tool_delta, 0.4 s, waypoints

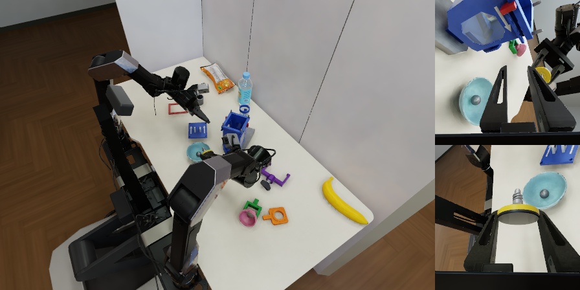R -30 690 523, -63 36 69, 75 50 43, 47. L -42 679 687, 73 30 -62, -7 -87 -50, 26. Camera 831, 0 77 64, 100 0 0

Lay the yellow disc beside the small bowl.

R503488504505504498457 L457528519482484494499
